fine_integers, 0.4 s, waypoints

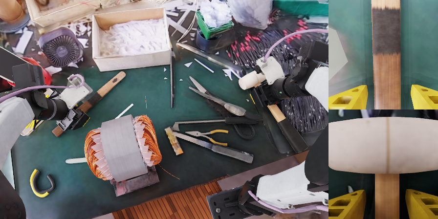R 284 -389 24, 32 9 -94, 23 -97 -2, 42. L 379 175 17, 18 -31 -93, -86 -51 1, 45. Camera 95 -18 699, 31 -9 -95, -27 -96 0
28416,-38881,2365,-30244,-3451,-5067,4192,37933,17480,1709,25315,-14483,4674,4476

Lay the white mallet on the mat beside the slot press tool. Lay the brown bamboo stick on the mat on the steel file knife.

28419,-38883,2352,-30244,-3395,-5063,3687,37933,17480,1709,25315,-14483,4674,3937
